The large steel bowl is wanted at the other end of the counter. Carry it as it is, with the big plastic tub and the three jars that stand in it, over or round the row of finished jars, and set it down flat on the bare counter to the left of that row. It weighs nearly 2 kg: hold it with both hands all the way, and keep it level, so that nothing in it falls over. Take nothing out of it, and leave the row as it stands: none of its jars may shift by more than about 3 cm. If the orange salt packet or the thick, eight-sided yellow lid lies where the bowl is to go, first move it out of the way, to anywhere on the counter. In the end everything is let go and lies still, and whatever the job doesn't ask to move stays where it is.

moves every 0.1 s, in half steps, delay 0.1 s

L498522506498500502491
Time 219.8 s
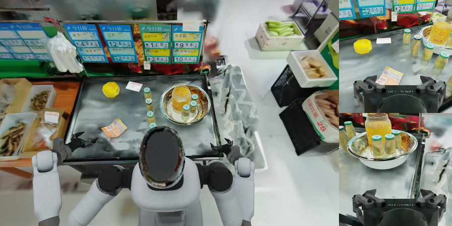C559 R573792370475559577595499531103e573751225 L377754366532558575592498462102e380720225

L495542512496498502491
L493572519492498503479e471460516
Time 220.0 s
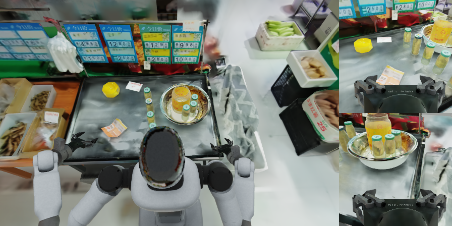C559 R573792370475559577595499531103e573751225 L377757367531559574593499462097e379719226

L488592525490498505483e458450527
L488612523484496505477
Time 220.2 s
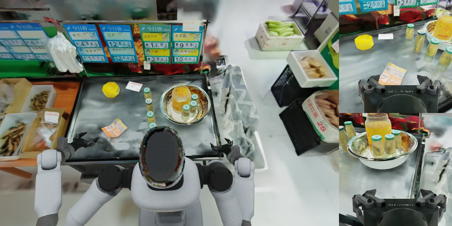C559 R573792370475559577595499531103e573751225 L375767370529562573593500463081e375715229

L486616527484496505484
L488616529486496505483
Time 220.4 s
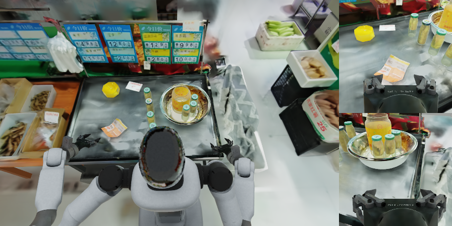C559 R573792370475559577595499531103e573751225 L374779373527567569594499465068e370714234

L484616529488496505490e447478566
L488604525488496505492e449472568
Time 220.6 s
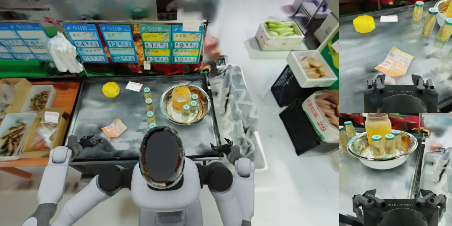C559 R573792370475559577595499531103e573751225 L373790377524570567594500466060e365713240

L487598517486496505500
L491570513492498501500
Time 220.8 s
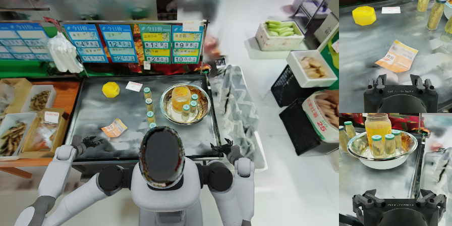C559 R573792370475559577595499531103e573751225 L372801379522574563595500468057e361711247

L491546509496498502500
L494522504
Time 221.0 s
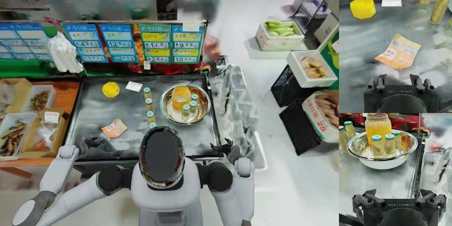C559 R573792370475559577595499531103e573751225 L370806380521575562595500468057e359711250

L500506502e493492510
Le495492508
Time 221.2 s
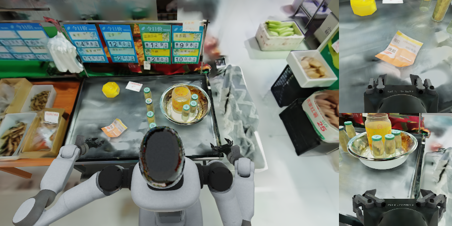C559 R573792370475559577595499531103e573751225 L371807380521575562595500468057e358711251

hold
hold
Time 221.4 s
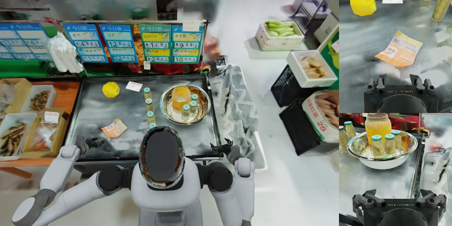C559 R573792370475559577595499531103e573751225 L371807380521576562595500468057e358710252

hold
hold
hold
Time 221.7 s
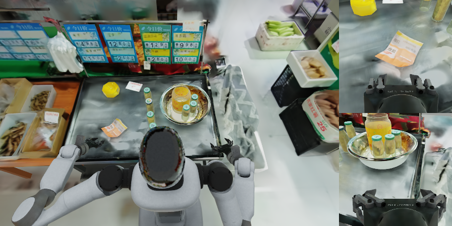C559 R573792370475559577595499531103e573751225 L370807380521575562595500468057e358710252

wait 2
L503522508
L509544517
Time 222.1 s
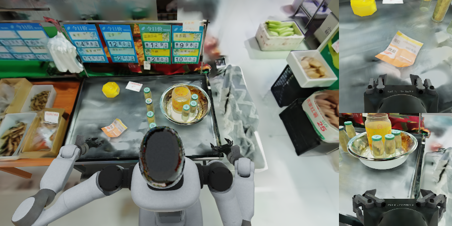C559 R573792370475559577595499531103e573751225 L370808382520575563595501469057e357710254

L515566519
L514574521
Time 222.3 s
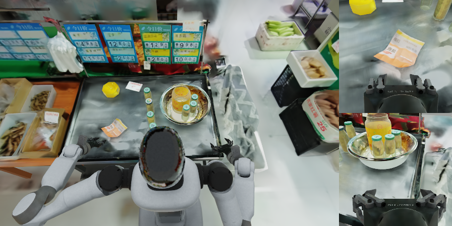C559 R573792370475559577595499531103e573751225 L372812383521575563595500468057e356710257

L514576523
L512576523
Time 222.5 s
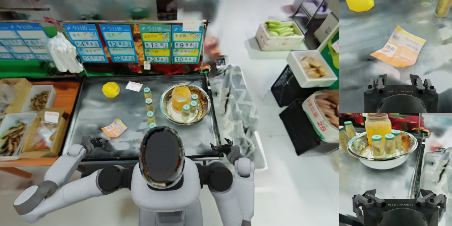C559 R573792370475559577595499531103e573751225 L374820386521575563595500468057e353710265

L514556533
L513538541
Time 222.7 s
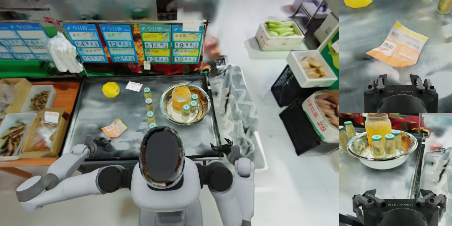C559 R573792370475559577595499531103e573751225 L376828390521575563595500469057e350707279

L514516551
L513508547
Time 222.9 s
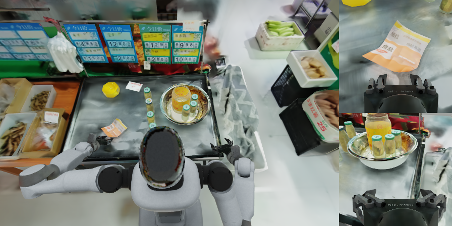C559 R573792370475559577595499531103e573751225 L378829396521575563595500469057e349703291

L518504557
L521506566
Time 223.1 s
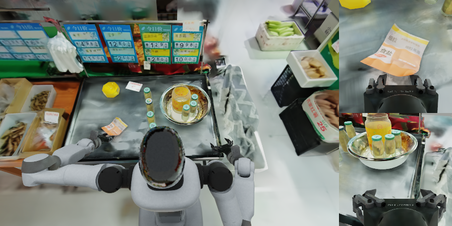C559 R573792370475559577595499531103e573751225 L380829403521575563595499469057e350699303

L523504572
L522502576
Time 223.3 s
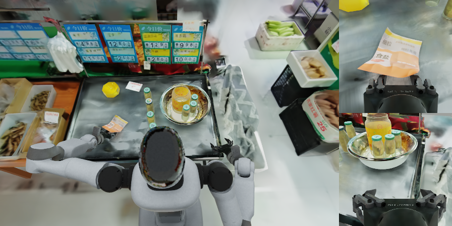C559 R573792370475559577595499531103e573751225 L383830410521576562595499469057e353696314

L524500580
L524500580
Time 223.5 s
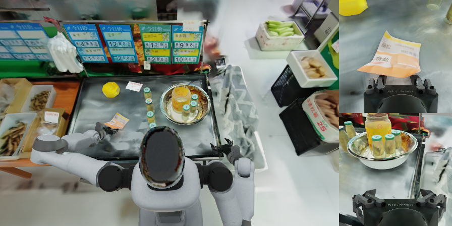C559 R573792370475559577595499531103e573751225 L385830418521576562595500469057e356696322

L524498580
L524500580
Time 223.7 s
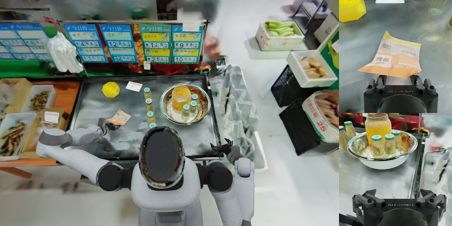C559 R573792370475559577595499531103e573751225 L388830425521575562595500469057e358696328

L524500580
L522500580
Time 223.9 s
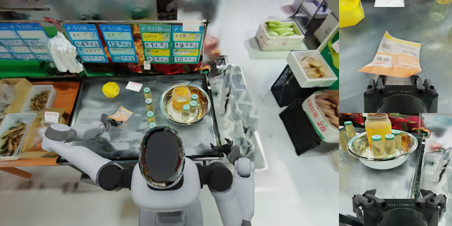C559 R573792370475559577595499531103e573751225 L391830435521575562595500469057e363698336

L522500580
L522498582
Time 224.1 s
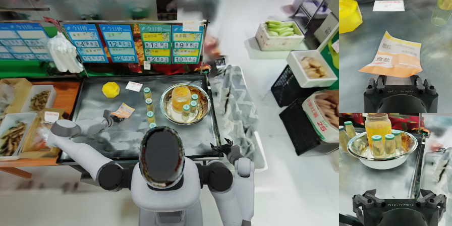C559 R573792370475559577595499531103e573751225 L394830443521575562595500468057e367699342

L517498569
L510498555
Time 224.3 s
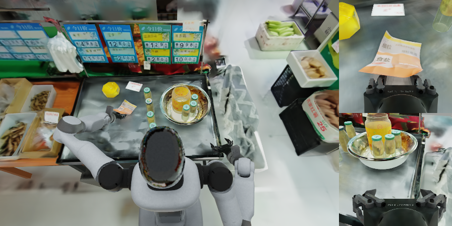C559 R573792370475559577595499531103e573751225 L397830451521575562595500468057e370701347

L500500526e522498524
L497498508e513492513
